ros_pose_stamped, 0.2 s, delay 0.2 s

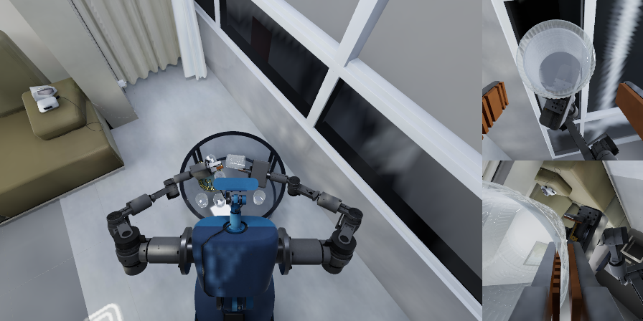R 434 -22 412, 31 93 -20, -84 17 -51, 4. L 454 93 420, 29 -95 14, -15 10 98, 68. Camera -93 0 1500, 47 -2 -88, 1 -100 2
right_pose: {position: {x: 0.4341, y: -0.0219, z: 0.4116}, orientation: {x: -0.607, y: 0.483, z: 0.214, w: 0.594}}
right_gripper: {position: 0.0038}
left_pose: {position: {x: 0.4536, y: 0.0933, z: 0.4202}, orientation: {x: 0.652, y: 0.058, z: 0.155, w: 0.740}}
left_gripper: {position: 0.0680}

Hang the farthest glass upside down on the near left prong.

right_pose: {position: {x: 0.4345, y: -0.0206, z: 0.4146}, orientation: {x: -0.597, y: 0.491, z: 0.218, w: 0.595}}
right_gripper: {position: 0.0000}
left_pose: {position: {x: 0.4546, y: 0.0851, z: 0.4229}, orientation: {x: 0.652, y: 0.055, z: 0.154, w: 0.740}}
